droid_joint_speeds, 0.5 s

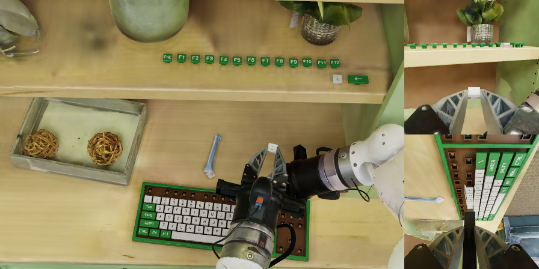R joints -162 62 104 -54 -75 24 -64, 545 -150 129, 9 72 -69, -99 12 -1, 15. L joints 63 -93 -33 -110 -30 38 56, 524 -151 305, 96 -26 -7, -26 -97 -1, 15. Camera 9 -17 1196, 53 -1 -85, 0 -100 2

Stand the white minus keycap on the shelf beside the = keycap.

[-0.02, 0.04, -0.09, 0.03, 0.09, 0.06, -0.02, 1.00, -0.28, -0.30, -0.10, 0.32, -0.06, 0.11, -0.03, 1.00]
